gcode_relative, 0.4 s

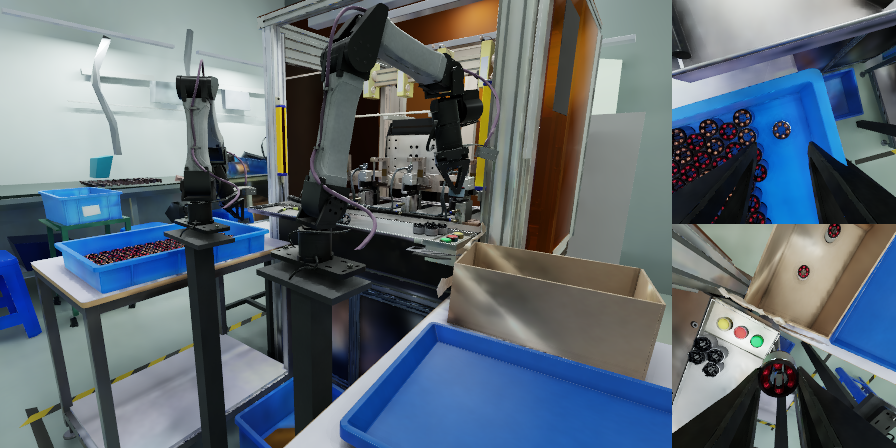R 346 -337 286, 11 -17 -98, -84 -55 -1, 34. L 233 421 133, 40 -9 -91, -22 -98 1, 48. Camera -444 -705 376, 71 67 -21, 69 -73 0

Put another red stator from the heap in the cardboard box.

T1 G91 G1 X1.9 Y-50.3 Z-25.5 A0.3 B0.4 C-3.7 S0.0
T2 G91 G1 X0.0 Y0.0 Z0.0 A0.0 B0.0 C0.0 S48.7
